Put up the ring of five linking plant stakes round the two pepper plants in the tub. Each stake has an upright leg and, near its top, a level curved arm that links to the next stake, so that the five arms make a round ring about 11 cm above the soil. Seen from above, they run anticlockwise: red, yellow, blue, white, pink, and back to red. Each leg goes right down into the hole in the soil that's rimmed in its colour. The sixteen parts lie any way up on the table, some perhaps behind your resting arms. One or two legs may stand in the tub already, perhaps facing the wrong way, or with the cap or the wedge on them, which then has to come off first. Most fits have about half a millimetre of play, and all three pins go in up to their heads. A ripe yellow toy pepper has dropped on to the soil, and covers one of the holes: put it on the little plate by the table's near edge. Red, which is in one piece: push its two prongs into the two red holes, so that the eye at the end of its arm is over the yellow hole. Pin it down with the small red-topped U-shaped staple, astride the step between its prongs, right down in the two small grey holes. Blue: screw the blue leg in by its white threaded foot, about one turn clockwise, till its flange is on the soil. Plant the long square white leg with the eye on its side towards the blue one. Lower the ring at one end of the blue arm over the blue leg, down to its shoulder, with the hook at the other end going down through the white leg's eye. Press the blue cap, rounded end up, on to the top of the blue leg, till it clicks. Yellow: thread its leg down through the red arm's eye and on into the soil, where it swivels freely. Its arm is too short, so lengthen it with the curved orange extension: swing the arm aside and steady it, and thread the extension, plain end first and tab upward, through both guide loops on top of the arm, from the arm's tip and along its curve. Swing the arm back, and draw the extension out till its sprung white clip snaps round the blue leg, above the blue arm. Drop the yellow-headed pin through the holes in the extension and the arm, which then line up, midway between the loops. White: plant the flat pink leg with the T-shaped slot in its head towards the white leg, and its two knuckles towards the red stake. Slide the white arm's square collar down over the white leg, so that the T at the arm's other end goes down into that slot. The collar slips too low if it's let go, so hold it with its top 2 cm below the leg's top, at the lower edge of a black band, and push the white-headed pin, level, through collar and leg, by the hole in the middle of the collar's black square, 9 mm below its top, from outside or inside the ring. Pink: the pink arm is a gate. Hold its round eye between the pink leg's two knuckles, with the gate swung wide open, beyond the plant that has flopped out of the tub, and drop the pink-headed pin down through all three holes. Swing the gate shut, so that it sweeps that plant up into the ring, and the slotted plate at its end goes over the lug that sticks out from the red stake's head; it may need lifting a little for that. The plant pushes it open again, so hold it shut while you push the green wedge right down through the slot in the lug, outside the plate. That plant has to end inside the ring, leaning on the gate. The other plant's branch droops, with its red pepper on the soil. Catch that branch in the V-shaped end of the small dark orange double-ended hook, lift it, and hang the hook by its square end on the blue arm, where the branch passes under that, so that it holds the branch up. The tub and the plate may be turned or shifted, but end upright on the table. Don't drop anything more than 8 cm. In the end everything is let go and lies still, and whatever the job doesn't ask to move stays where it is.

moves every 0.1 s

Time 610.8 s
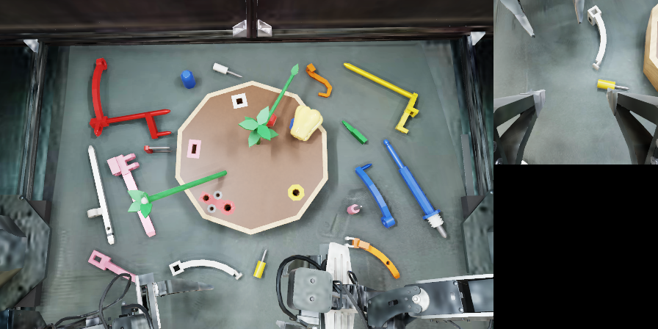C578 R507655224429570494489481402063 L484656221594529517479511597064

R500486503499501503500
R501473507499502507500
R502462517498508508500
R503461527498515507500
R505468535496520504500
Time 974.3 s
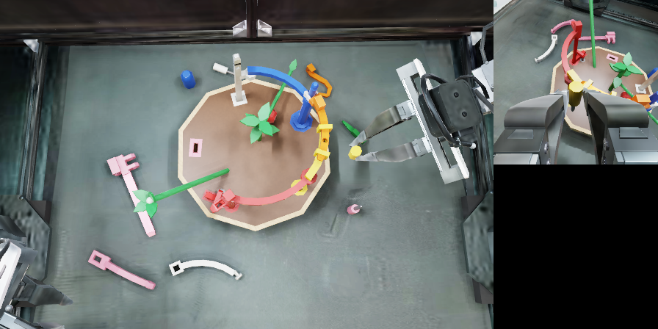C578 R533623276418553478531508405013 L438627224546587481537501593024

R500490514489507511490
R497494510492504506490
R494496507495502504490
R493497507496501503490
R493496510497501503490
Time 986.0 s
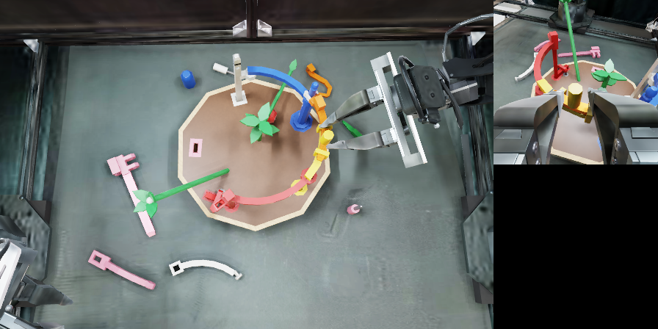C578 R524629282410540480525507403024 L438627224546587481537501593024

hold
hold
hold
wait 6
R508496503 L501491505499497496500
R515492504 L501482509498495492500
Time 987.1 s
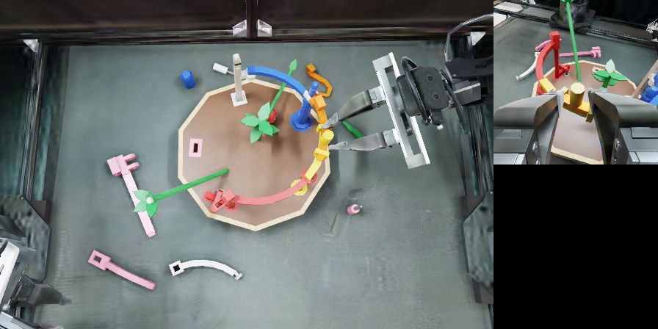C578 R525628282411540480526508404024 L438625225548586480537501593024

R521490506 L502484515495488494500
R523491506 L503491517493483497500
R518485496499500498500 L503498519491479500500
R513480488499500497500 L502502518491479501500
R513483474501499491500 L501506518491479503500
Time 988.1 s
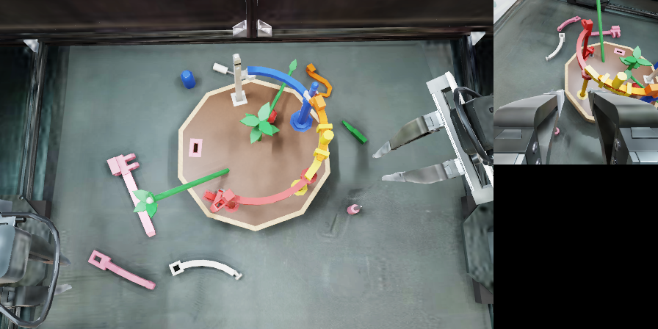C578 R540620267422560479529505405024 L439624237556582489488520597024

R510500472504497488500 L500509512495487503500
R512501471504498487500 L500510511495486504500
R512501469504497487500 L500510512495486504500
R512502468505497489500 L500511513495486504512
R512503468505498489500 L500511514495486504512
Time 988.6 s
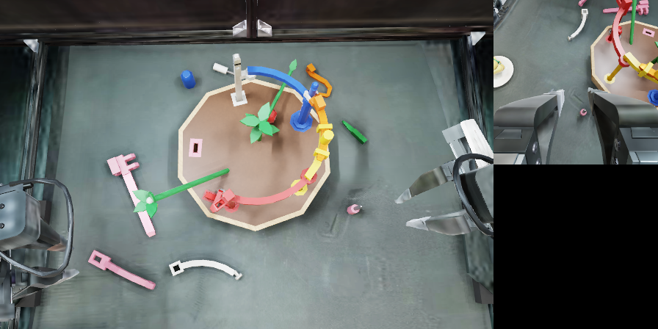C578 R546621253435574480533503406024 L439627242554584494469527591032

R511503469504498490500 L500511514494486504507
R512506467503498491500 L499511514494485505500
R513508467503498491500 L500512514494484505500
R511507470503498493500 L499512512495486505500
R511508470503498494500 L499513513494486505500
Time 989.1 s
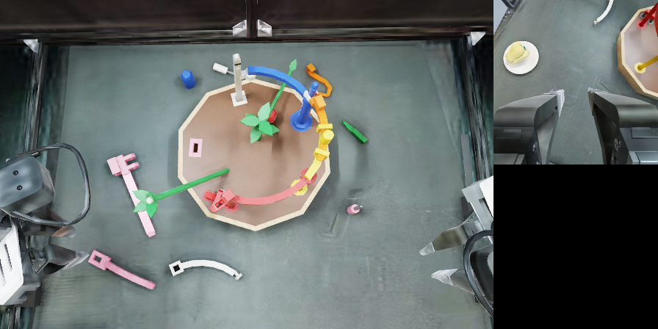C578 R553622237446582480535501406024 L439631247550587497448532579035

R512509468503498494500 L499514515494484505500
R508507474502498495500 L499512513495487505500
R508507475502498496500 L499513514494486505500
R508508476502500496500 L499514516493483506500
R505506481502498498500 L499516519492480507500
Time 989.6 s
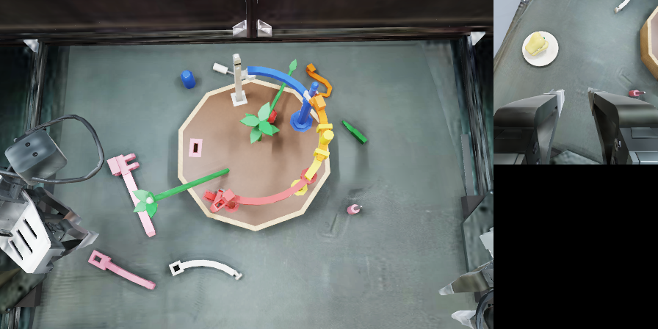C578 R559625225452585480536499407024 L439636253544590500429535562035

R500504490502498499500 L499517519492480507500
R495502501 L499516518492480507500
R495502501 L499516518492479507500
R495502500 L499515518491480507500
R496501500 L500514518492480506500
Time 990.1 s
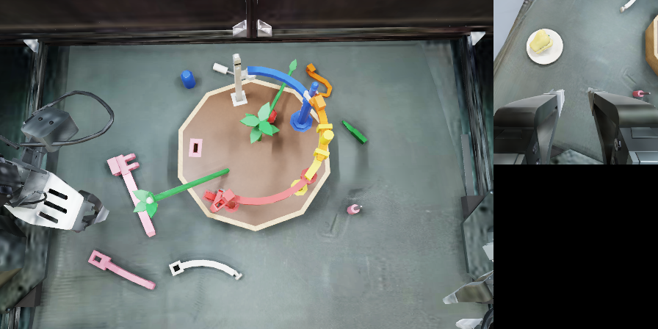C578 R560625223452586480537499407024 L439643260534594500411532532035

R496502500 L501513518492480506500
R495502500 L502513517492480505500
R495502500 L501513518492480505500
R496502500 L501513518492479506500
R496502500 L501513517492479506500
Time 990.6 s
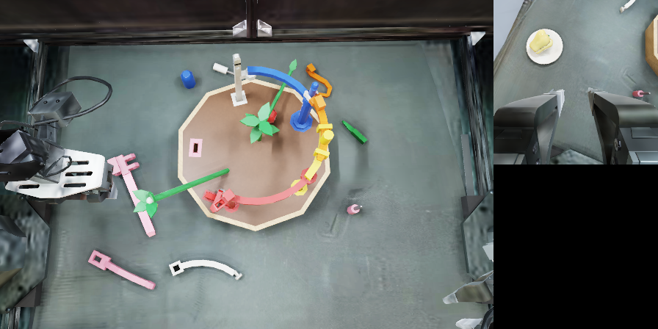C578 R560625223452586480537499407024 L439650267525597496403525499035

R496502500 L501514517492480506500
R495502500 L502514516492480505500
R496502500 L501515517492480506500
R495502500 L501516516492481506500
R495502500 L501516515493483506500
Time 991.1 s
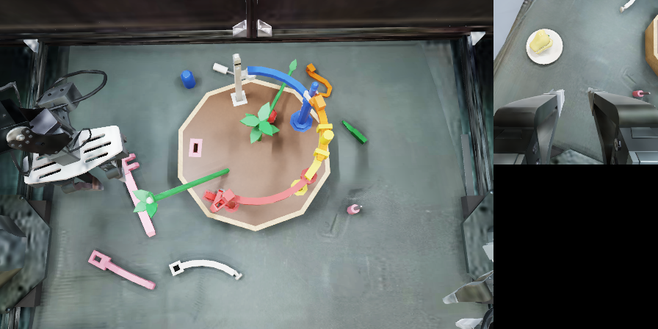C578 R560625223452586480537499407024 L439658273517598490406513469035

R496502500 L501512511495487505500
R495501500 L501510507496493504500
R496501500 L501509505497497504500
R496502500 L500509504497498503500
R495501500 L500507504497498503500
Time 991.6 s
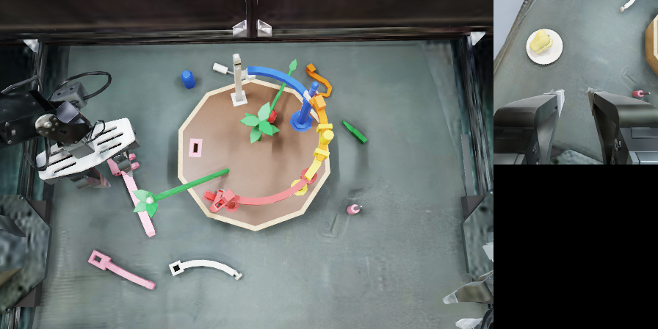C578 R560625223452586480537499407024 L439663275511598485408504461035

R495502500 L500506504498498503500
R496502500 L500506503498498502500
R496502500 L499506503498498502500
R496501500 L500505503498498502500
R495502500 L500501503
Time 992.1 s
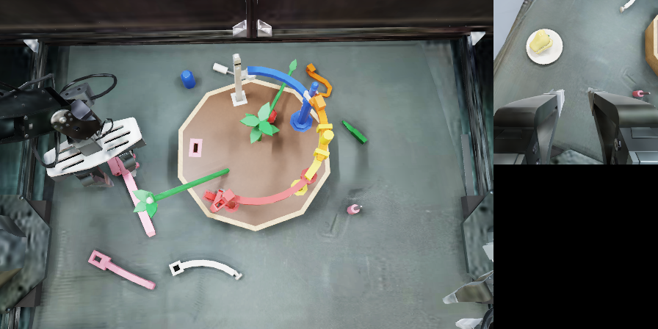C578 R560625223452586480537499407024 L440667276507598482409499459035

R495502500 L500499502
R496502500 L500497502
R496501500 L500497502
R496502500 L499497501
R496502499 L499498501
R495502500 L499497502
R496501500 L499498501
R497501500 L499497502
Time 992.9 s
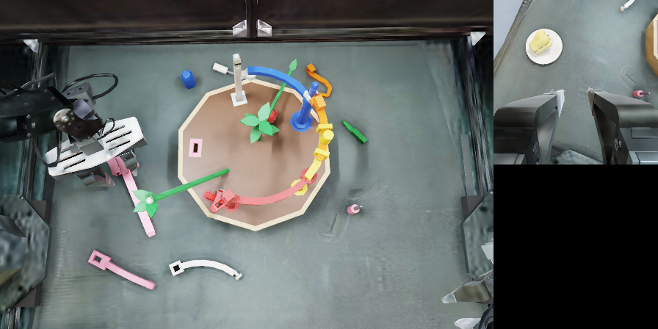C578 R559625224452586481537499407024 L440667276507598482409499459035

R497500499 L499497502
R497501500 L499497501
R496500500 L499497501
R497501500 L500497502
R497501500 L499497501
R497500499 L500497501
R497500499 L499497501
R497500499 L499498501
R496500500 L499497501
R497501500 L499497501
R497501500 L499497501
R497500499 L499497501
R497500499 L499497501
R496501500 L499497501
R496500500 L499498501
R496500500 L500497501
R497500499 L500500500
R497500499 L501503500
R497500499 L500506499
R496500500 L499508498
R497501500 L498509496
R497501500 L497509496
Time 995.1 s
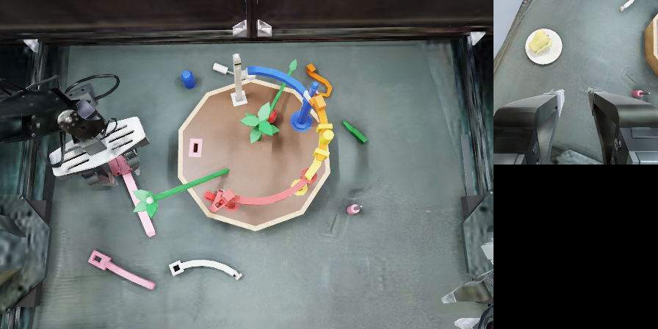C578 R559625224452586481537499407024 L440669277508598482409500458035

R497500499 L497509495
R497500499 L498509495
R496500500 L498508495
R496500500 L497507495
R497501500 L498506494
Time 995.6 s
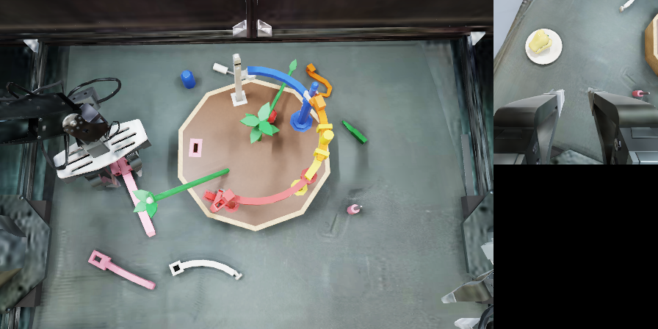C578 R559625224452586481537499407024 L440673277508598482410500457035

R497500499 L497507493
R497500499 L498507494
R497501500 L498507494
R497501500 L498506494
R497500500 L497506494
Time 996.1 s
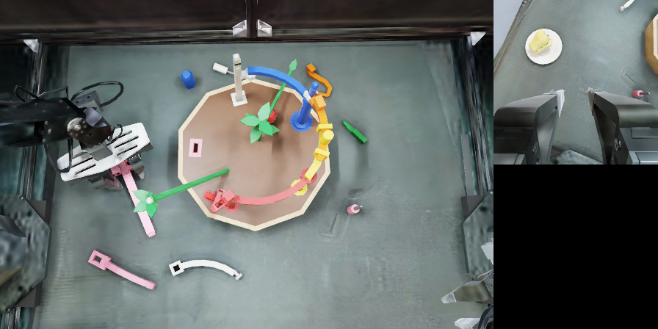C578 R559625224452586481537499407024 L441675277508598482410500457035

R497501499 L497504495
R497500499 L497502495
R497501500 L497501495
R497501500 L497501495
R497501500 L497501495
R497500499 L497501495
R497500499 L497501495
R496500500 L497501495
R497500500 L497501495
R497501500 L498500495
R497500499 L497501495
R497501499 L497500495
R497500500 L497500496
R497501500 L497500496
R497501500 L497500495
R497500500 L497500496
R497500499 L497500496
R497500499 L497501495
R497500499 L497500496
R497500500 L497500495
R496500500 L497500496
R497500499 L498500496
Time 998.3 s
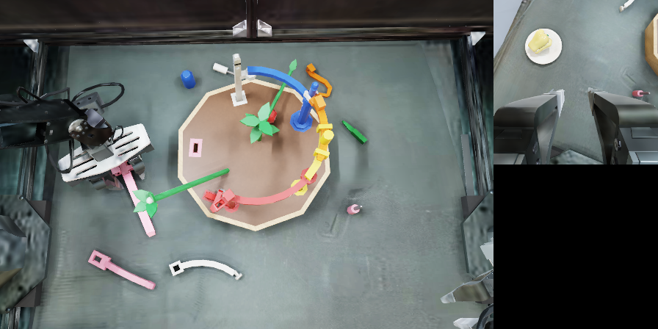C578 R559625224452586481537500407024 L441676276508598482410500457035

R497500500 L497500496
R498500500 L497500495
R498500500 L498500495
R498499499 L497500495
R498499500 L497500495
R498500500 L497500495
R497499500 L497500495
R498500500 L497500496
R498500500 L497500496
R498499499 L498500496
R497499500 L498500497
R498500500 L498500497
R498500500 L499500497
R498500500 L498500497
R498500500 L499499498
R498500500 L499499498
R497499499
hold
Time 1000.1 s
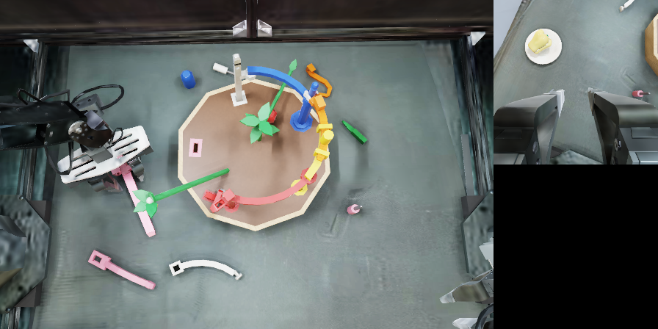C578 R559626224453586481537500407024 L440676276508598482410499457035

hold
R498499500
R498499500
hold
hold
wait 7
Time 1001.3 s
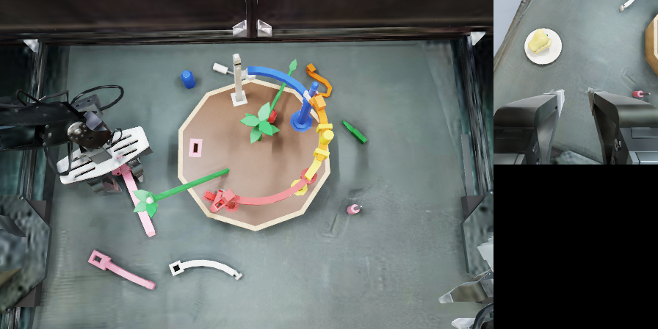C578 R559626224453586481537500407024 L440676275508598482409499458035

L500500500500500500465
L500500500500500500465
L500500500500500500479
L500500500500500500486
L501500501500500500486
L500500500500500500486
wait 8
L500491501
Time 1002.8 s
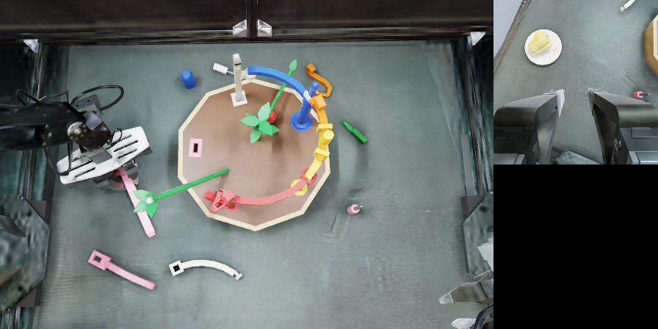C578 R559625223452586481537500407024 L440676275508598482409499458016

L499482501
L500476503
L501474505
L503474510505500496490
L504476514509500493490
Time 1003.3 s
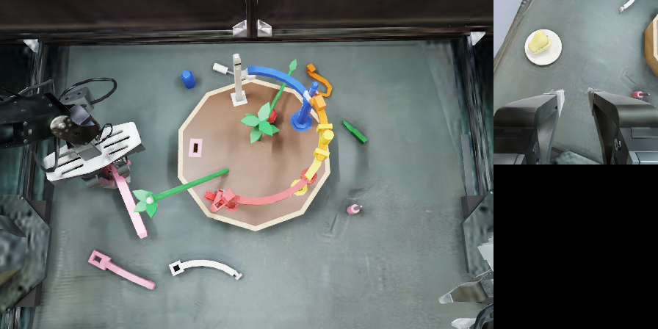C578 R559625223452586481537500407024 L439666275509598484408502460016

L505480523514501492490
L504483530517503492490
L503487535519504493490
L503489538521505493490
L504490540521506494490
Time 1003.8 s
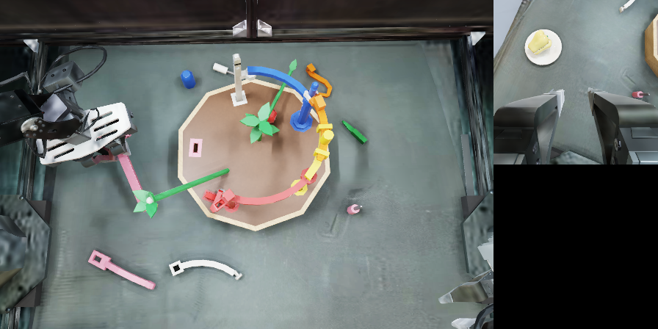C578 R559625223452586481537500407024 L442660288520598509407522470016

L505489541521507494490
L505488540521507494490
L506487539521508494490
L508485537521509495490
L509484535521510496490
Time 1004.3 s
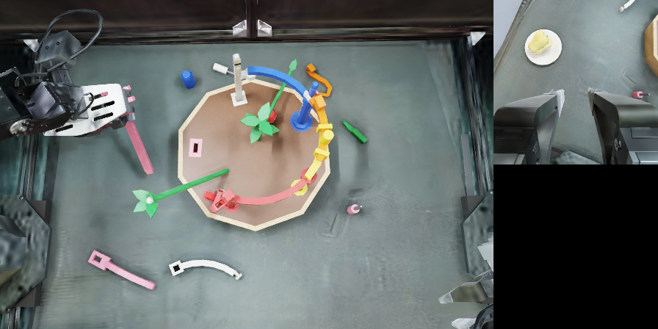C578 R559625223452586481537500407024 L445655303531589534407536491016

L510482533521510496490
L511482532521511496490
L512481529520512496490
L512480527520512496490
L514481523519513496490
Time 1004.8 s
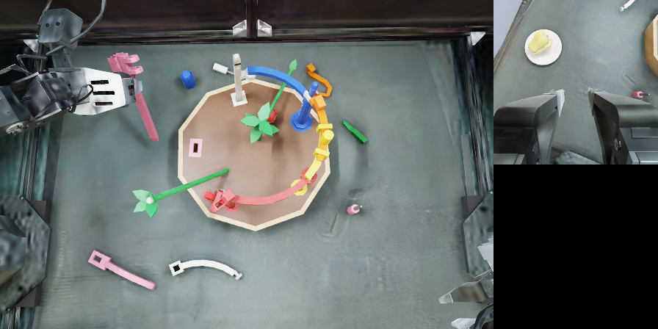C578 R559625223452586481537500407024 L450647314543574552410539519016

L515480520519513496490
L516481516518514497490
L517482514518515497490
L517484510517515498490
L517484508516515497490
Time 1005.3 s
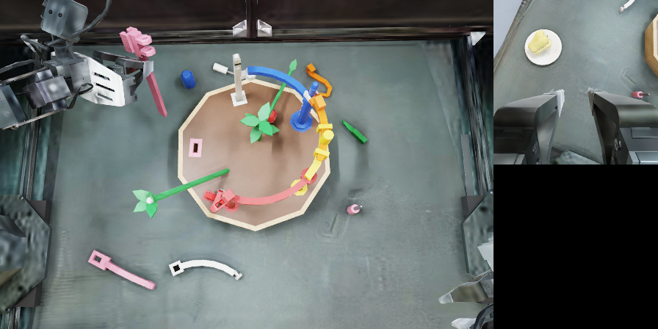C578 R559625223452586481537500407024 L457639319559557557420534549016

L518486504516516497490
L518487501515515496490
L518487498514515496490
L517488495513516496490
L517490491513518497490
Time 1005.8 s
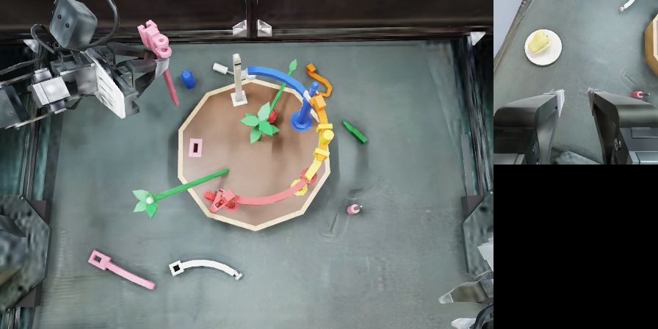C578 R559625223452586481537500407024 L465632317575541551437523574016

L516491488512519497490
L515493484511519497490
L514494483511519497490
L512496479510520498490
L511497477509520498490
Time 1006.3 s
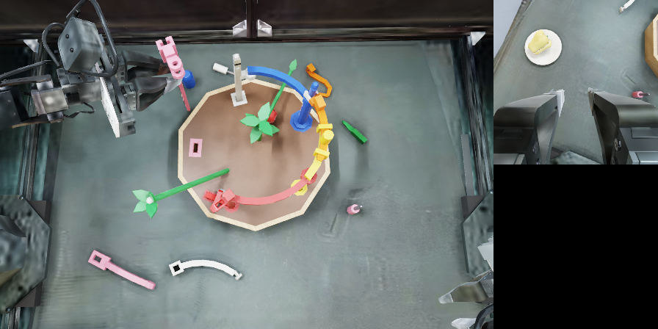C578 R559625223452586481537500407024 L472629308590530532463509593016

L508500475508520498490
L507503472507521497490
L504505473505519498490
L501505477503516498490
L500506482502513499490
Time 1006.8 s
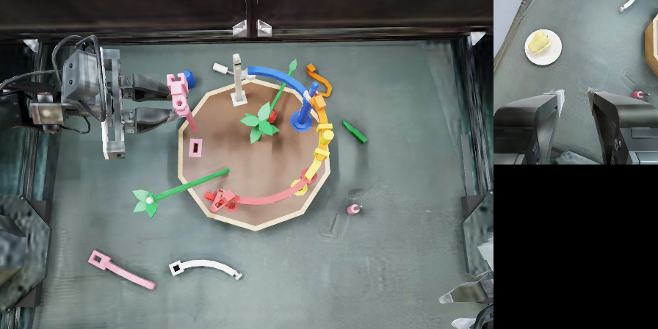C578 R559625223452586481537500407024 L475629296596526508492500600016

L500503490501508499490
L499506493499506499490
L499507495499505500490
L498508496498504500490
L498506497499503500490
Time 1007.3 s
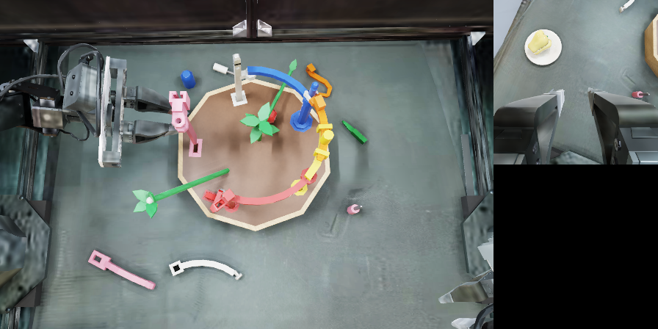C578 R559625224452586481537500407024 L475631291597526498502500600016

L498506497498503500490
L499506497498503500490
L499506498498503500490
L499504500
L499502502
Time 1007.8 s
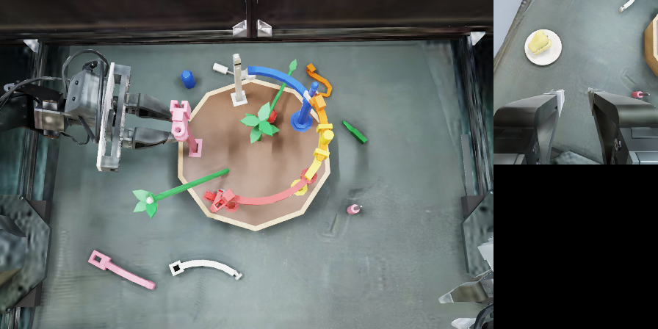C578 R559625224452586481537500407024 L475633288596526493507501600016

L499502504
L499501504
L499501503
L499501504
L499500504
L499500504
L499501504
L499500504
L499500504
L499500504
L499500504
L499500504
L499500504
L499500504
L499501504
L500501503
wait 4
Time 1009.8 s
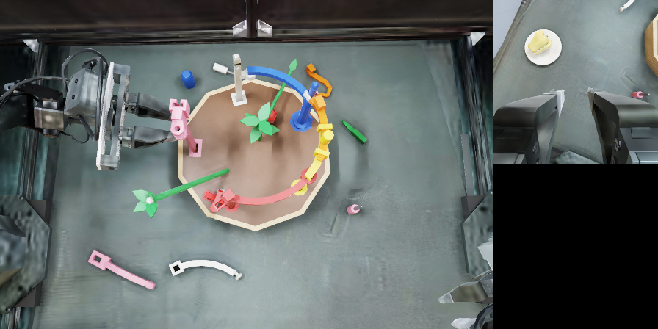C578 R559625224452586481537500407024 L474634289596526493507502600016

hold
hold
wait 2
L500500501501499500490
L500502500
L499503500502499501490
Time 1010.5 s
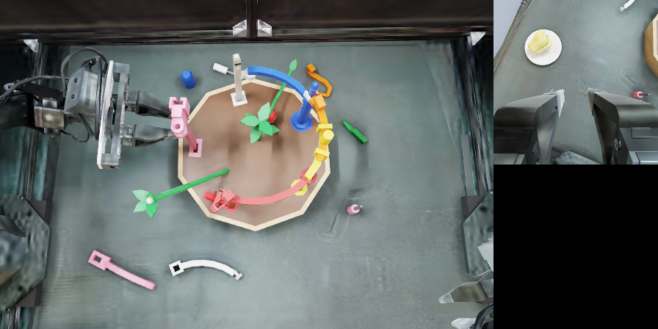C578 R559625224452586481537500407024 L474634290596526494506500600016

L499505498
L499505498
L500505497
L500506496
L500506496
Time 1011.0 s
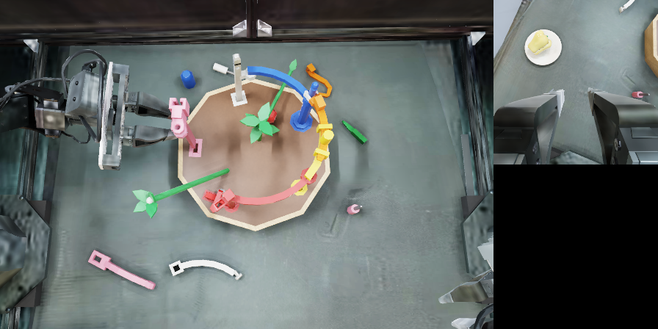C578 R559625224452586481537500407024 L474635290596526495505499600016

L500505497
L500503496
L500502496
L501502496
L500502496
L500502496
L500502496
L501501497
L501501496
L500501496
L500501496
L500501496
L501500497
L501501496
L501501496
L501501496
L501501497
L501501497
L500501497
L500501497
L500501497
L500501497
L500500497
L500501497
L500501497
L500502496501500500490
L501504496
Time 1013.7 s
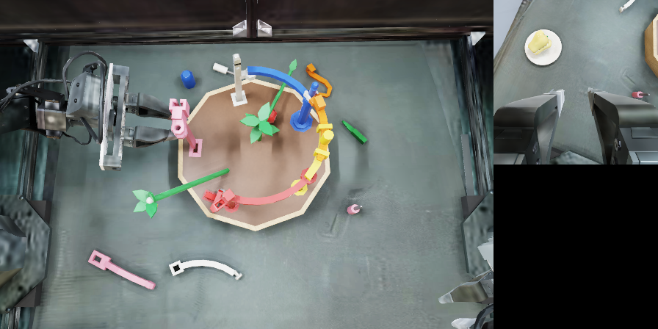C578 R559625223452586481537500407024 L474636290596526496504499600016

L501503496
L501504496
L500505497
L501505496
L500505496
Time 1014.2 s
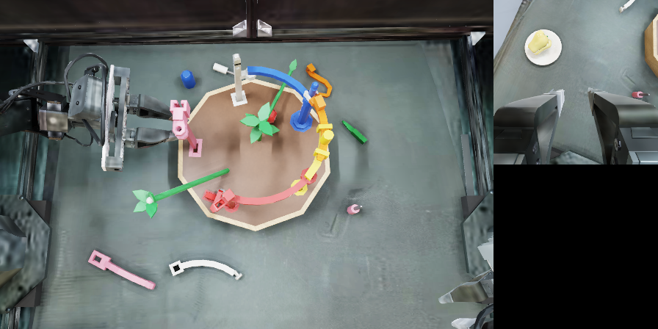C578 R559625223452586481537500407024 L474637290596526497504498600016

L501505495
L501505495
L500505496
L500506496
L499508497
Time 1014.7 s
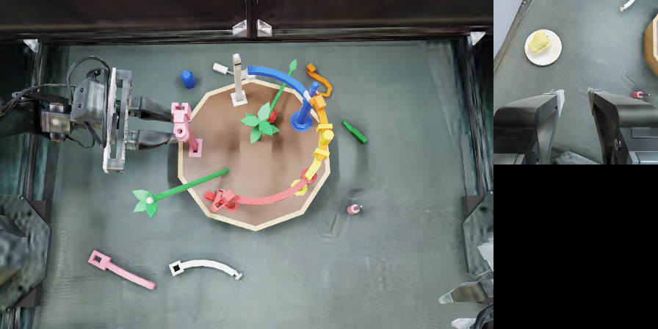C578 R559625223452586481537500407024 L474639290596526496504499600016

L499508497
L500509498
L500507499
L500508498
L499508498
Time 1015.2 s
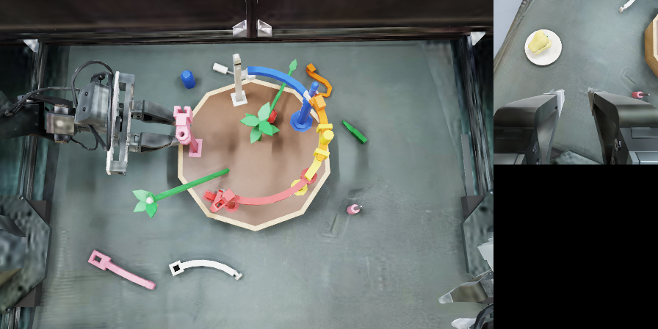C578 R559625223452586481537500407024 L474641289596526496505499600016

L500506498
L500507498
L499509498
L500506498
L499507498
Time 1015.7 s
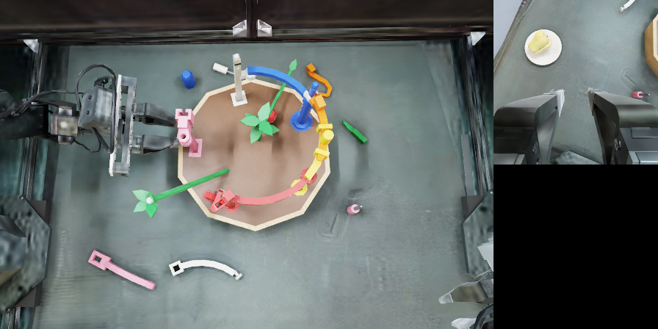C578 R559625223452586481537500407024 L474644289596526496505498600016

L499508498
L499507499
L499507498
L499508498
L499508499
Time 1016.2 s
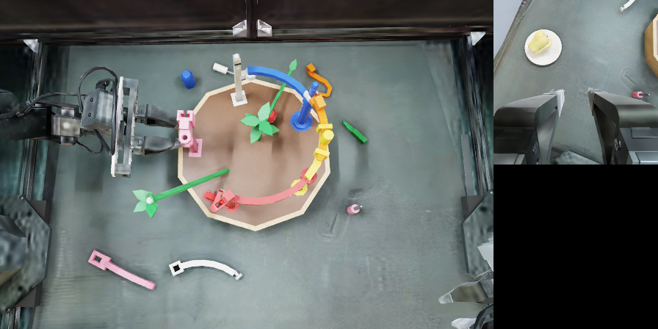C578 R559625223452586481537500407024 L474645289597525496505498600016

L500500500500500500490
L500500500
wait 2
L499501501
L498502500
L497504500
L497504500
L497507499
L497509499500499501490
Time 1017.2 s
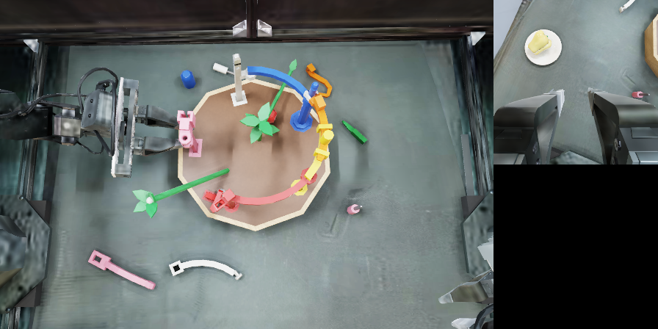C578 R559625223452586481537500407024 L474646289597525496505498600016

L499509499
L501508499500498500490
L501507499500497500490
L500500500500500500490
L500500500500500500490
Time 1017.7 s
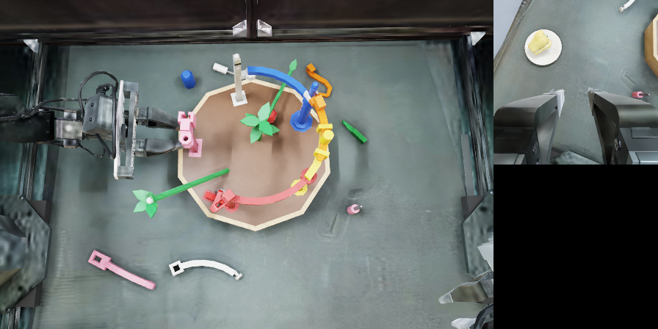C578 R559625223452586481537500407024 L475647290597523498503497600016

L500500499
hold
hold
L500500499500500500516
L500500499500500500516
L500500499500500500513
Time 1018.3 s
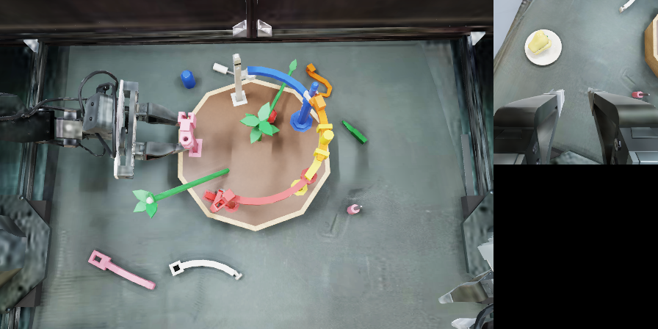C578 R559625223452586481537500407024 L475647290597523498503497600029

L499500498
hold
hold
L499500498
L499500498
L500500498
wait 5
L500500498
hold
R511491499 L491498499
R521481498 L483496500
R522470492500499500500 L479493501
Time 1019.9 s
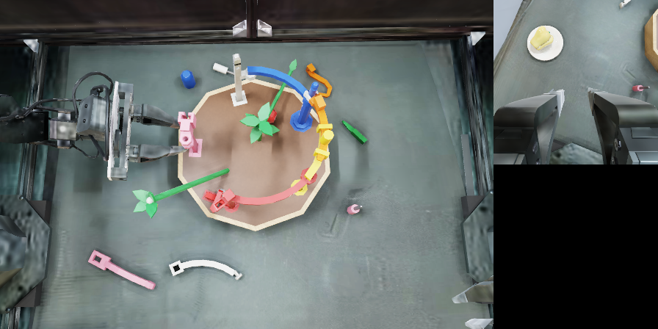C578 R563622223453586481536499407024 L471647289597524497504497600030

R519464488501499499500 L480492503
R515463486 L483494501
R514457481502498498500 L488482500500500501500
R513450476502498497500 L492471499500500502500
R502448472503498496500 L492463498501500507500
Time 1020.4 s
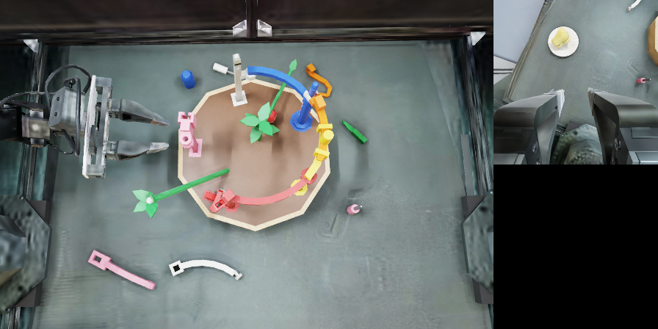C578 R571604215458589481538498407024 L465640288597526496504499600030

R492450470503498495500 L491461498502500512500
R476474480503500495500 L491464501503499512500
R467495489502501496500 L492469501504500511500
R462509496502501496500 L494473500503500510500
R461514500501501498516 L494471498503500510500
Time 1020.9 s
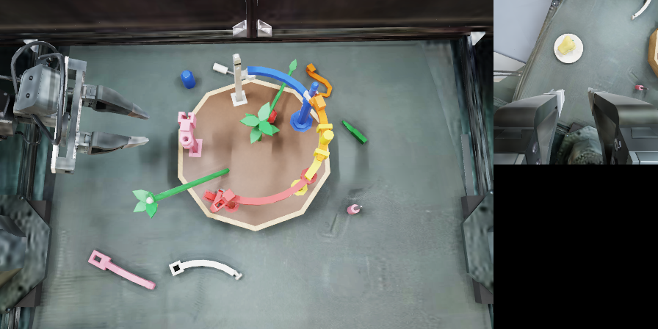C578 R560599208465593485539500408027 L461627287591542496504501600030

R463518502500501499516 L493468498503501509500
R464519503500500499509 L492467497503501509500
R466522504 L491467498503501507500
R467524505500501499500 L492467498503501506500
R468526506500501498500 L492467498503500505500
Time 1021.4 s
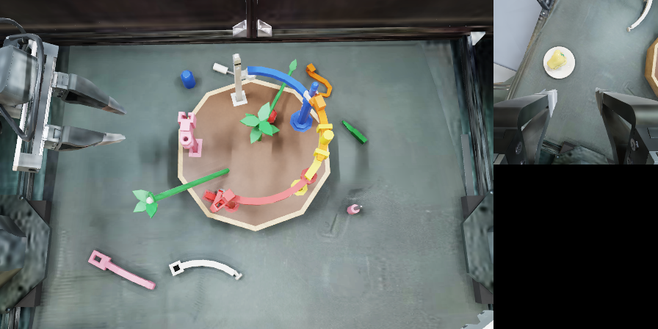C578 R544608209467593486539500408039 L456615284584554496505500600030

R469528507 L495477500502500503500
R469528508501500498500 L499486501
R469527508 L502492503
R469527508500500498500 L504493504
R469525509 L504493504
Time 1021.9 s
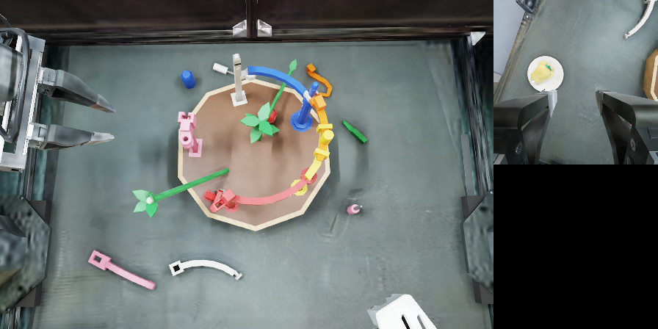C578 R530621211471595488539500408039 L455612283583556495506499600030

R468523509500501499500 L503494504
R466519509 L504494503
R465517508500500500500 L503495504
R465517509 L504494504
R465517511500500500500 L504494504
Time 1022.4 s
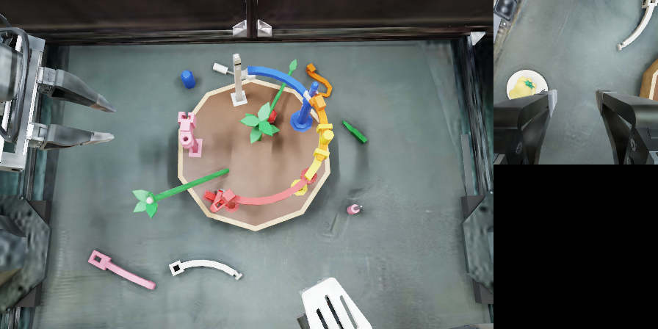C578 R516633215475596489540500408039 L455612283583556495506499600030

R464515511 L503495504
R465515511500501501500 L503494503
R464514512500501501500 L504494503
R464513513500500500500 L504494504
R464512514 L504494504
